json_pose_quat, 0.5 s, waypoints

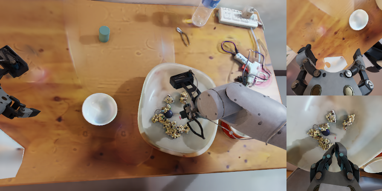R 384 -101 66, 16 6 -99, 35 -94 0, 0. L 392 391 187, 42 -39 -82, -69 -73 0, 121. Camera 142 205 874, 34 -19 -92, -4 -98 18
{"right": {"position": [0.384, -0.101, 0.066], "rotation": [0.014, -0.981, -0.177, -0.083], "gripper": 0.000}, "left": {"position": [0.392, 0.391, 0.187], "rotation": [0.110, 0.886, -0.352, 0.281], "gripper": 0.121}}

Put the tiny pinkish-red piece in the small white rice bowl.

{"right": {"position": [0.382, -0.104, 0.042], "rotation": [0.019, -0.966, -0.247, -0.078], "gripper": 0.013}, "left": {"rotation": [0.109, 0.886, -0.352, 0.281]}}
